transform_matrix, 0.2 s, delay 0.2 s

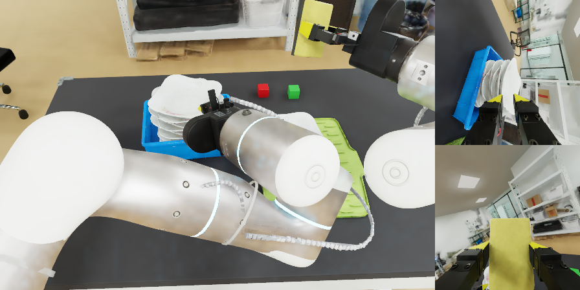R 711 -159 346, 77 63 -6, 56 -73 -40, 56. L 691 55 166, 82 38 -42, 40 15 91, 17. Camera 91 32 686, 70 0 -71, -3 -100 -3
right matrix: 0.301 0.557 0.774 0.711 -0.277 -0.725 0.630 -0.159 0.912 -0.404 -0.064 0.346; gripper: 0.056
left matrix: -0.411 0.395 0.822 0.691 0.911 0.152 0.383 0.055 0.026 0.906 -0.423 0.166; gripper: 0.017

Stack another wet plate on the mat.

right matrix: 0.301 0.558 0.774 0.711 -0.276 -0.726 0.630 -0.159 0.913 -0.403 -0.065 0.346; gripper: 0.015
left matrix: -0.419 0.401 0.814 0.697 0.907 0.156 0.390 0.059 0.029 0.902 -0.430 0.161; gripper: 0.016
